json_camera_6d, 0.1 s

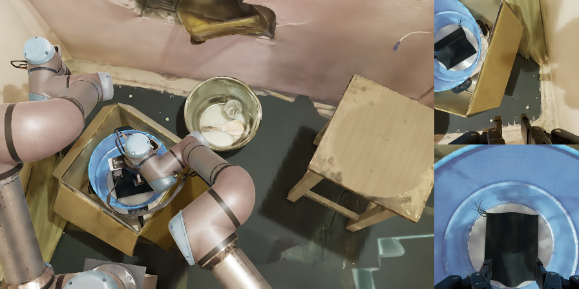R -296 96 1799, -18 31 93, -28 -93 25, 56. L -472 -173 1616, 0 24 97, -96 -27 6, 26. Camera 1369, 0 -24 -97
{"right": {"position": [-0.296, 0.096, 1.799], "rotation": [-0.944, 0.213, -0.254, -0.277, -0.927, 0.252], "gripper": 0.056}, "left": {"position": [-0.472, -0.173, 1.616], "rotation": [-0.276, 0.933, -0.229, -0.961, -0.269, 0.063], "gripper": 0.026}}

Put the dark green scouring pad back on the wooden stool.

{"right": {"position": [-0.309, 0.116, 1.854], "rotation": [-0.953, 0.167, -0.253, -0.233, -0.937, 0.259], "gripper": 0.056}, "left": {"position": [-0.472, -0.172, 1.618], "rotation": [-0.276, 0.933, -0.230, -0.961, -0.268, 0.065], "gripper": 0.026}}
